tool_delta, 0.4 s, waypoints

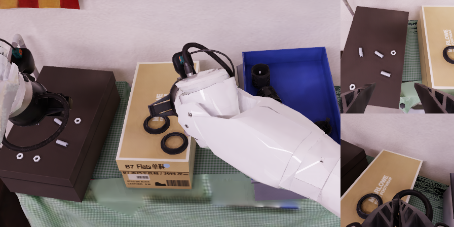R -85 759 644, -24 67 70, 95 2 31, 2. L -320 712 588, 6 89 45, 99 -1 -11, 57. Camera 957, -11 78 62, 99 14 0

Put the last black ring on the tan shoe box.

R469412521505501496498 L485443507511502482501
